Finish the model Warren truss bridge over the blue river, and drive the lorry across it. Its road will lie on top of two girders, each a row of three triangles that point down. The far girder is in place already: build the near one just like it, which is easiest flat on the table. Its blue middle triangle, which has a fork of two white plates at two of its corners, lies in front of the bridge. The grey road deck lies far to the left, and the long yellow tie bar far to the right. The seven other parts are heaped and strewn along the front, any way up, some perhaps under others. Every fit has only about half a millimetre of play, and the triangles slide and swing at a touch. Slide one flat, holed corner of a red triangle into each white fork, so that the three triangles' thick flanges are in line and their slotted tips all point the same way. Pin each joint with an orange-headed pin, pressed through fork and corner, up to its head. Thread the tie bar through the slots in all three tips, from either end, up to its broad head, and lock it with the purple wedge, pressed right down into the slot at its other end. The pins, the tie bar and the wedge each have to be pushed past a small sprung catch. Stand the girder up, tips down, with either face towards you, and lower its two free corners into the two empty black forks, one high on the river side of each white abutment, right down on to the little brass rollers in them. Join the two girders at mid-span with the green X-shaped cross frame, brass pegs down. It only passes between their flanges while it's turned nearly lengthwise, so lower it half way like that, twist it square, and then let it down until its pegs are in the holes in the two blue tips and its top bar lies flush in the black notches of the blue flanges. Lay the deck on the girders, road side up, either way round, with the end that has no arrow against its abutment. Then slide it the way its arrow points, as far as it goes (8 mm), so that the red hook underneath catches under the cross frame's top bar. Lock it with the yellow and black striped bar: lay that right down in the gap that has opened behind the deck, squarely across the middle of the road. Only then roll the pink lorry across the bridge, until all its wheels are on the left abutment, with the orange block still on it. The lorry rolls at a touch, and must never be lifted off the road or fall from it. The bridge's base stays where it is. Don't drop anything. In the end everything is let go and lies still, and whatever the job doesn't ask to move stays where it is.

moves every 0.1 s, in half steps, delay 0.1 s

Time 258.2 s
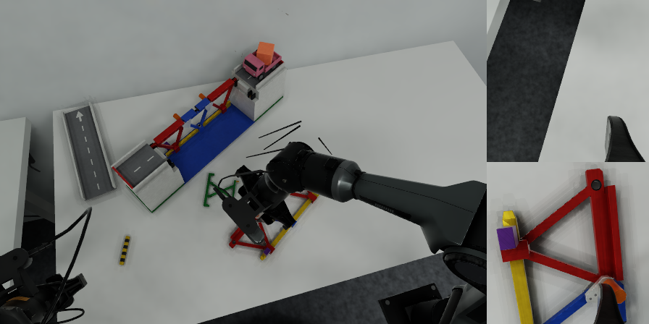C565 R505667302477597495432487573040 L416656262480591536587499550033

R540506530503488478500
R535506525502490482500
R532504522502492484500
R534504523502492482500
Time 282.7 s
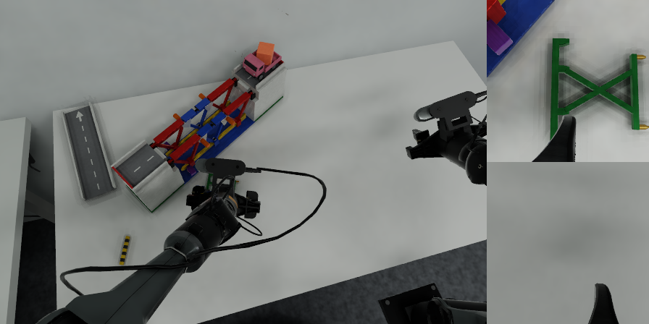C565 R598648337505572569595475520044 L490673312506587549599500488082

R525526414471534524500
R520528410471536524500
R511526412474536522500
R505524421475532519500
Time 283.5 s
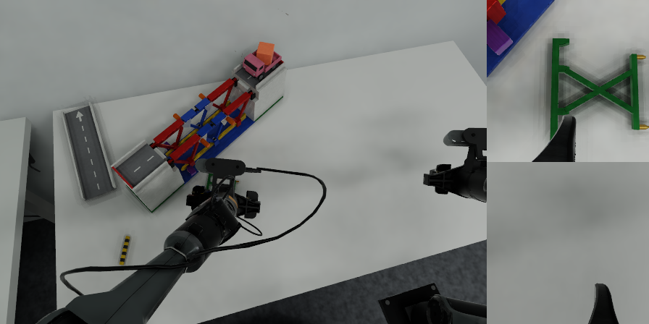C565 R602653316508587550600495494044 L490673312506587549599500488082

R498512467490512508500
R499512469490510506500
R498510473490510506500
R500510475490508506500
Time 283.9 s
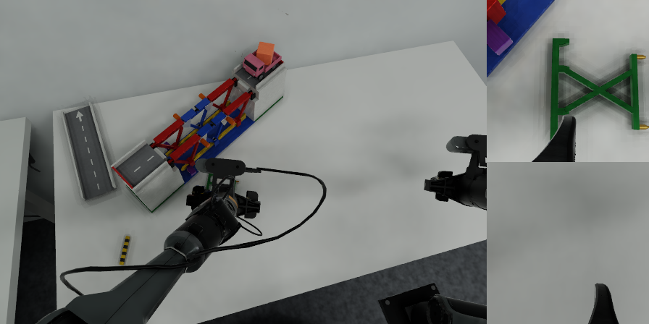C565 R602653312507588546599498489044 L490673312506587549599500488082

R500510475491508504500
R500510475491508504500
R499510479493508504500
R499508485493504502500
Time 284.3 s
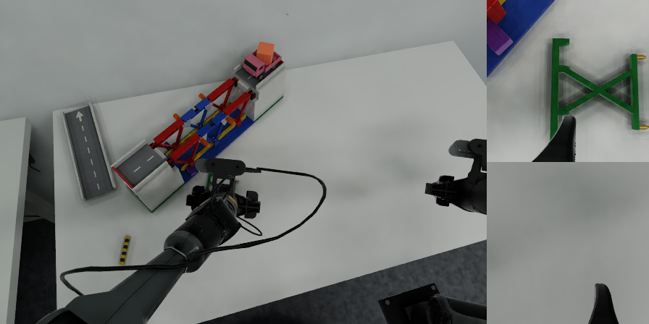C565 R601654308507590543599500484044 L490673312506587549599500488082

R500508490
R501506494
R501506494
R501506494
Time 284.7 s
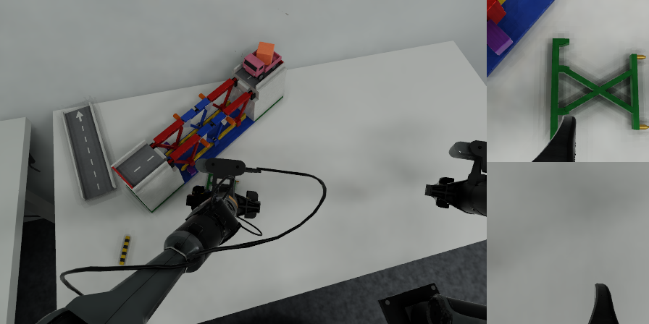C565 R601654308507591542599500484044 L490673312506587549599500488082

R501506496
R501504496
R500504498
hold
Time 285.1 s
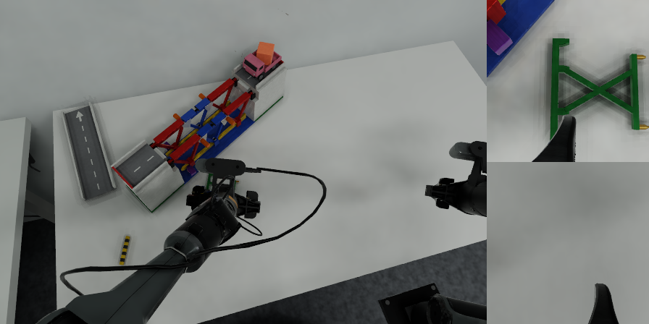C565 R601654307507591541599500483044 L490673312506587549599500488082

hold
hold
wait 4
L485510521
L472518536
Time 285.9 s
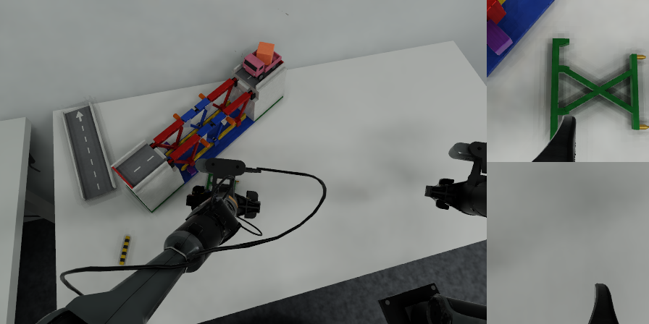C565 R601655307507591541599500483044 L490673312506587549599500488082

L472518538500498500500
L473524535
L480528530
L484526525
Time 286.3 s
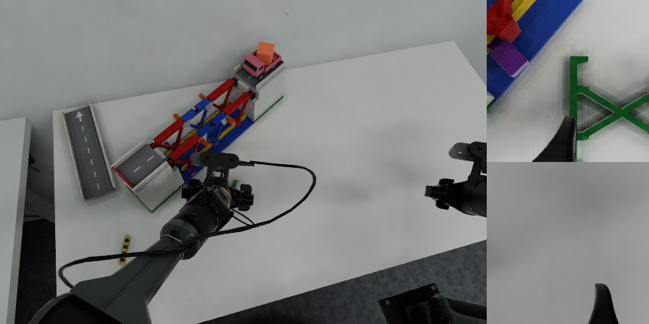C565 R601655307507591541599500483044 L487676317506587549599500488082

L488526516
L491524510
L494522507
L493522504
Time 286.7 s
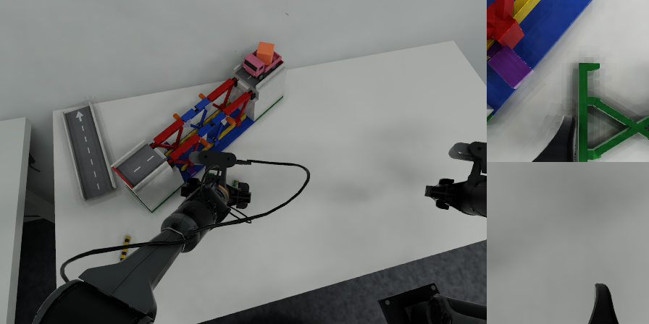C565 R601655307507591541599500483044 L486680319506587549599499488082

L493518502
L492520500
L490522500
L490522498
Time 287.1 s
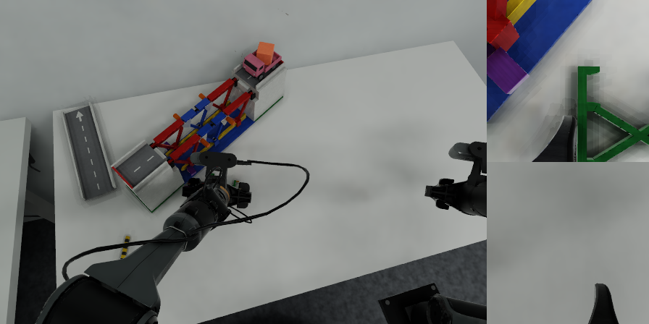C565 R601655307507591541599500483044 L487682320507586550599499488082

L490518498
L490514498
L490512498
L490510498
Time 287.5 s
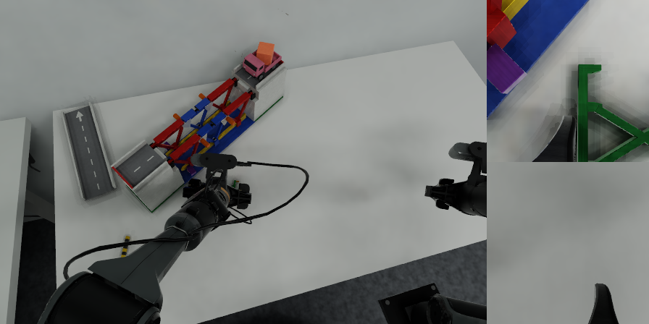C565 R601655307507591541599500483044 L487683320507586550599499488082

L491510496
L491510496
L490508498
L494504499
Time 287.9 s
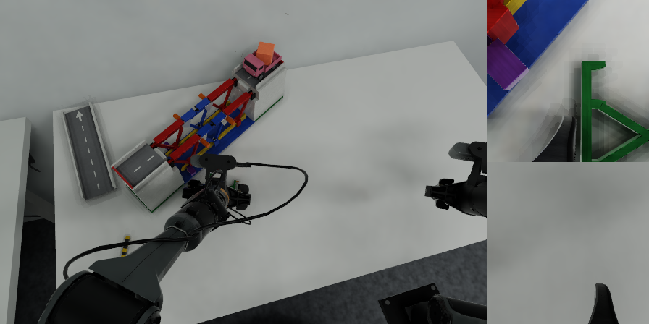C565 R601655307507591541599500483044 L486684319506587549599499489082

hold
hold
hold
L500500500500500500476
